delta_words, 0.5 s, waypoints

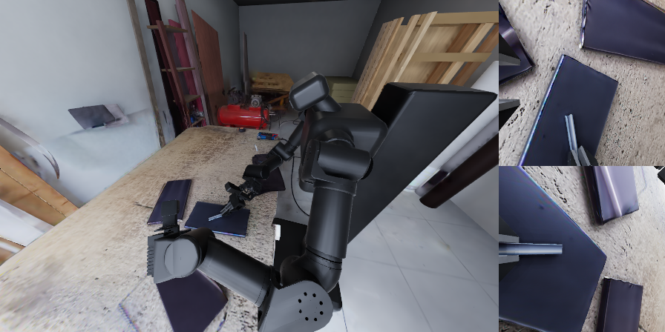R -133 658 430, -72 62 -31, -39 1 92, 13. L -246 557 263, -13 82 56, 98 0 22, 35. Camera 700, 0 62 78, 100 0 0

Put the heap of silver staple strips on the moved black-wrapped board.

R left 1 up 1 tipaway 0 open 17 L right 0 close 1
